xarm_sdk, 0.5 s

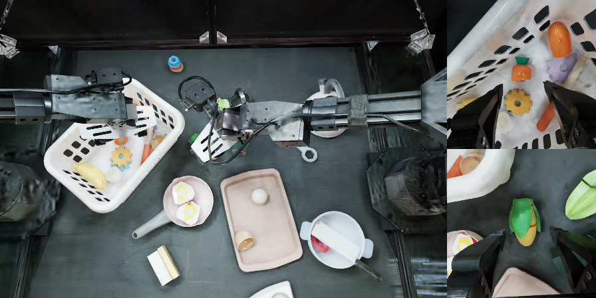R 111 12 57, 15 38 -91, 69 -70 -17, 58. L 135 223 56, 18 30 -94, 29 -93 -24, 55. Camera -111 -20 701, 30 -1 -95, -1 -100 0
right.set_servo_cartesian([111.1, 11.5, 57.1, -169.3, -21.6, 40.6])
right.set_gripper_position(796)
left.set_servo_cartesian([135.2, 222.6, 56.1, -165.8, -14.4, 14.0])
left.set_gripper_position(759)

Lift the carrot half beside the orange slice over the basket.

right.set_gripper_position(788)
left.set_servo_cartesian([139.7, 221.9, 61.4, -166.5, -15.1, 14.8])
left.set_gripper_position(748)
